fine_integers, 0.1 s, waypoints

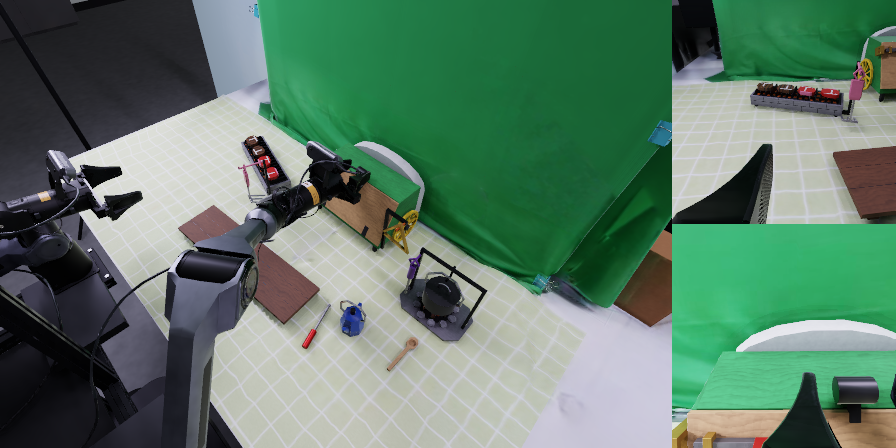R 582 -19 173, 99 1 -12, 1 -100 0, 52. L 181 297 168, 98 1 -19, 1 -100 -3, 100. Camera 125 -444 698, 45 48 -75, 74 -68 0
58219,-1931,17332,-23466,-108,-20831,5171,18059,29681,16785,-24060,215,-19771,9980

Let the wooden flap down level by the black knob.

59492,-2013,16709,-23683,-190,-20640,5248,18061,29678,16802,-24057,209,-19781,9980
